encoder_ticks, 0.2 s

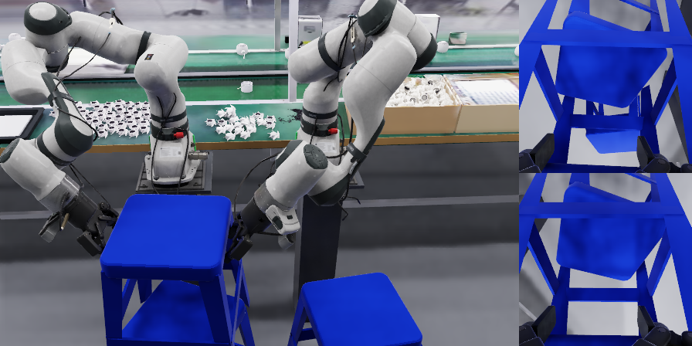R joints 40 -52 123 -131 16 163 -104, -480 65 41, 7 59 -80, -99 11 -1, 89. L joints -104 -71 -112 -131 -44 131 93, -453 332 38, -7 -61 -79, 99 -11 0, 89. Camera -1451 34 891, 84 -5 -54, -6 -100 0
2506,1451,3447,559,2234,3906,866,89,869,1246,778,552,1544,3535,3111,89

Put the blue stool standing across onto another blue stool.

2486,1371,3416,685,2240,3754,957,89,802,1283,778,427,1538,3665,3208,89
